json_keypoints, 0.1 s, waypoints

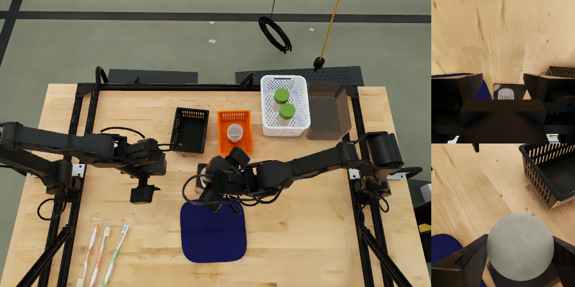R 19 18 94, 38 59 -71, 84 -54 0, 49. L 17 180 70, -1 -41 -91, 100 -1 -1, 65. Camera -273 -2 1023, 39 1 -92, 1 -100 -1
{"right": {"points": [-26.2, -52.7, 179.6, -10.0, 37.1, 94.4, 48.1, -0.1, 94.2]}, "left": {"points": [18.4, 229.2, 179.2, 59.9, 179.1, 69.8, -25.3, 179.9, 70.3]}}

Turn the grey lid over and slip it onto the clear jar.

{"right": {"points": [-16.6, -37.6, 184.8, -1.9, 39.7, 89.7, 47.4, 8.3, 89.7]}, "left": {"points": [18.2, 227.9, 180.2, 60.0, 178.1, 70.6, -25.6, 179.3, 70.9]}}
